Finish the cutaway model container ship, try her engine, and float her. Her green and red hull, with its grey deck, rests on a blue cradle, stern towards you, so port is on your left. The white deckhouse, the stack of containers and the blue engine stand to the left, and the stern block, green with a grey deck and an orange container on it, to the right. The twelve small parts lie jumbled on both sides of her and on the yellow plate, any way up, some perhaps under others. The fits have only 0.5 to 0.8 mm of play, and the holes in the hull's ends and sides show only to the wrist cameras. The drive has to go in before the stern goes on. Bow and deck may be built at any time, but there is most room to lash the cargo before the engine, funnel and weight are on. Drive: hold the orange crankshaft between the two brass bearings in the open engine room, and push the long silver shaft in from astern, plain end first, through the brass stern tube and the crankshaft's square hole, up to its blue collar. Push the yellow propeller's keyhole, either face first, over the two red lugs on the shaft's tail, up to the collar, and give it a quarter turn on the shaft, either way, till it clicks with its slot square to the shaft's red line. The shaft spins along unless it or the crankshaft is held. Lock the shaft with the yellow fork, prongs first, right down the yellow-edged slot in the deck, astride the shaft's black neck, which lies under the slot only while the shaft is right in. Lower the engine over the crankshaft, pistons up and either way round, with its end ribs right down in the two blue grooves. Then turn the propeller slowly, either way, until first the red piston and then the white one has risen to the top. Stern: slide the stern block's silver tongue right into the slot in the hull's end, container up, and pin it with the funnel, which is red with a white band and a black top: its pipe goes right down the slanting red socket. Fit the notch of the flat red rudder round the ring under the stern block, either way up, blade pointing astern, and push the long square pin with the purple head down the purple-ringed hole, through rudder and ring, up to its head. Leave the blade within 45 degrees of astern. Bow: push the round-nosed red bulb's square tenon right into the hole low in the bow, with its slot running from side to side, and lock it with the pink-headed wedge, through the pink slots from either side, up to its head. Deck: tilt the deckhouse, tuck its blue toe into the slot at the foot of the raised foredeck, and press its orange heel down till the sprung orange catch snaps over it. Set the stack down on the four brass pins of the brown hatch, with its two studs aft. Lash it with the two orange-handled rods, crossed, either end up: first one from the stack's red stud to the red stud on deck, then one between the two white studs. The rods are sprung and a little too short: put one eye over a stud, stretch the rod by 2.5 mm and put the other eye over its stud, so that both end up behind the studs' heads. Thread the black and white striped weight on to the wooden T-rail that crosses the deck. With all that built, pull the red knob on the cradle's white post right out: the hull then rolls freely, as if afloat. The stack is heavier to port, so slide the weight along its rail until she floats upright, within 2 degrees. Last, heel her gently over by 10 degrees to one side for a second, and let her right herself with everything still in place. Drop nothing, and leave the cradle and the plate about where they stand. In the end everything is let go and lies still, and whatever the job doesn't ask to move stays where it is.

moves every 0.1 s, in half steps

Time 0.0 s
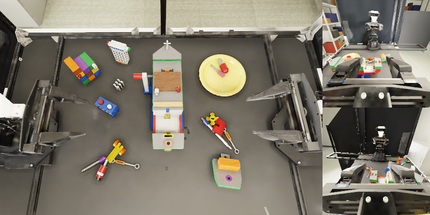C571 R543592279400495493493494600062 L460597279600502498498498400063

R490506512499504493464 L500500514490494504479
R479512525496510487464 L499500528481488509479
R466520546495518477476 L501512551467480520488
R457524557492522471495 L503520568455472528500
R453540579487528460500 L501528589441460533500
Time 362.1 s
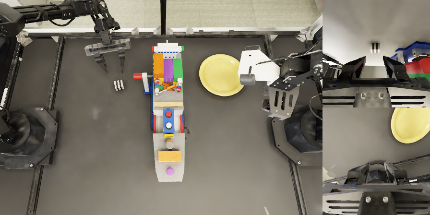C571 R570626298500600499529501596041 L457657337514576437598499521046

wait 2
L503516494
L505534490
L505548476
L508550462
L507542461
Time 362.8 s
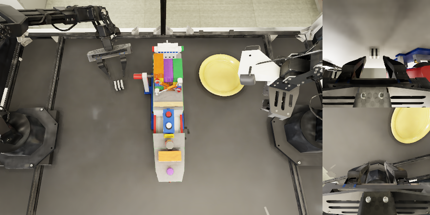C571 R570626298500600499529501596041 L458663335516576438597499524046

L507532463
L505522473
L502516479
L501514483
L499512484497502500500
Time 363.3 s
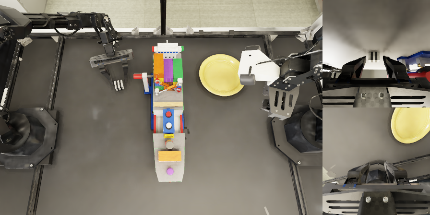C571 R570626298500600499529501596041 L459666332516576438597499524046

L499510484
L500508486
L499506487
L499506487
L499506487
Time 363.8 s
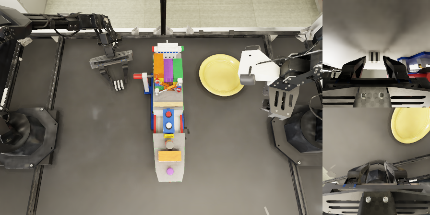C571 R570626298500600499529501596041 L458667332516576437597499524046

L502504490
L500502494
hold
hold
hold
hold
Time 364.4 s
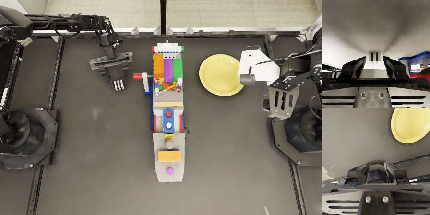C571 R570626298500600499529501596041 L459667331516576437597499523046

L499502499501500501460
L500500500500500500460
L501500501500500500469
L501500501500500500472
L501500501500500500472
L501500501500500500472
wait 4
L503476506504500499490
L507452510507500499490
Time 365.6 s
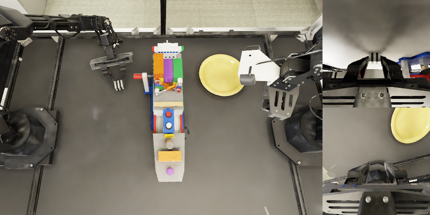C571 R570626298500600499529501596041 L458667330515576437597500523030

L497432491518502499490
L488422473531506498490
L482426443555512498490
L483436426574516497490
L501438422586518496490
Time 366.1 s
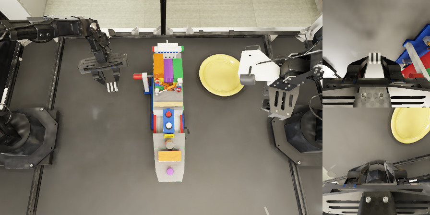C571 R570626298500600499529501596041 L456653321511594467599493515030

L515440428589520496490
L532442437592522496490
L543442443592524496490
L564440451592526496490
L578440460591526497490
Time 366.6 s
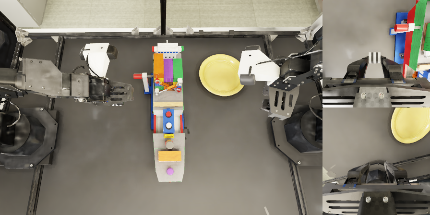C571 R570626298500600499529501596041 L465641306512594532599489494030

L590442473584524499490
L597446483578520498490
L589456496562514499490
L582464500548512499490
L558480506531508501490
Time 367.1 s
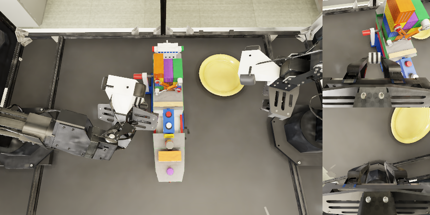C571 R570626298500600499529501596041 L483633302518570569597497478030

L538492506518504502490
L521494505508502500490
L513492505
L508490506
L507490504
L507490504
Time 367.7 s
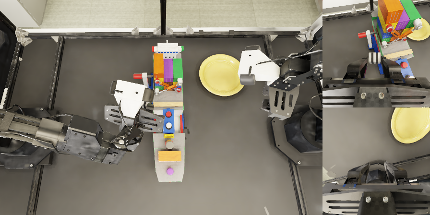C571 R570626298500600499529501596041 L486633302518567572597499477030

L507490504
L504492504
L501496501
L501496501
L501498501
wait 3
L503500500
L506500500
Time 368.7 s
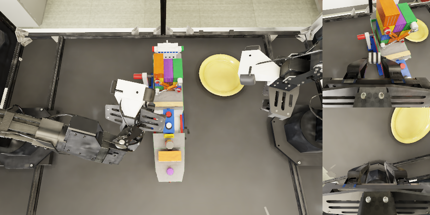C571 R570626298500600499529501596041 L487632302519566573597498476030

L508500500500502497490
L508502500
L506502500
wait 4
L503500500
hold
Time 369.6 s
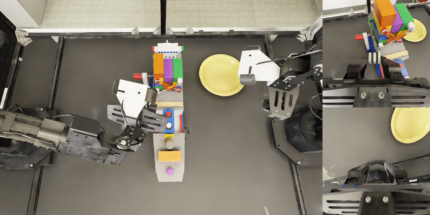C571 R570626298500600499529501596041 L489632302520566573597497475030

L503502500
L503502500
L501506501
L501504501
hold
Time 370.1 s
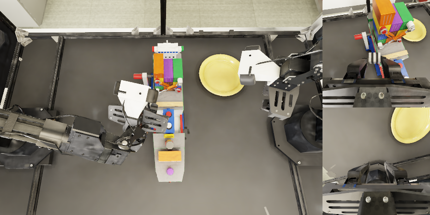C571 R570626298500600499529501596041 L489633302520566573597497475030

L501502501
L504500502
L503500497
L502500496
L500500492
